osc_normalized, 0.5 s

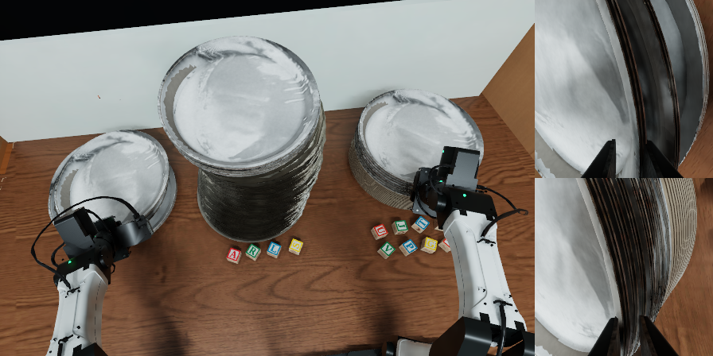R 368 -372 185, 55 -17 -82, -78 25 -57, 14. L 366 372 122, 62 10 -78, -75 -22 -62, 18. Camera 54 11 912, 46 -3 -89, -10 -99 -2

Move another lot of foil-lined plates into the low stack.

[-0.491, 0.168, 0.139, -0.111, -0.372, 0.000, 0.72, -0.006, 0.006, -0.014, 0.011, -0.001, -0.004, 0.76]
